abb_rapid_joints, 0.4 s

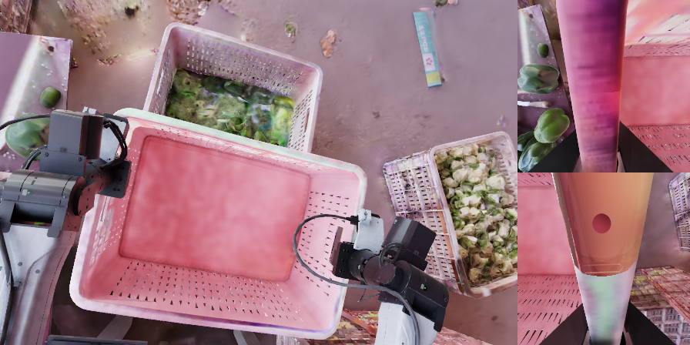R joints -21 93 86 -75 -4 -17, 299 -294 182, 15 2 -99, -5 -100 -3, 15. L joints 1 101 99 -67 0 4, 404 201 211, 35 0 -94, -5 -100 -2, 15. Camera 302 32 850, 21 -17 -96, 13 -97 20
T_ROB_R: MoveAbsJ [-21.3,92.7,85.6,-75.2,-3.9,-17.4], vmax, fine, tool0;
T_ROB_R: g_MoveTo 15.2;
T_ROB_L: MoveAbsJ [1.0,101.2,99.0,-67.3,0.2,4.5], vmax, fine, tool0;
T_ROB_L: g_MoveTo 15.4;

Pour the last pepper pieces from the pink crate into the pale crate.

T_ROB_R: MoveAbsJ [-22.4,96.6,79.5,-74.4,-1.6,-20.0], vmax, fine, tool0;
T_ROB_R: g_MoveTo 0.0;
T_ROB_L: MoveAbsJ [0.4,103.2,87.6,-63.6,1.3,3.1], vmax, fine, tool0;
T_ROB_L: g_MoveTo 0.0;
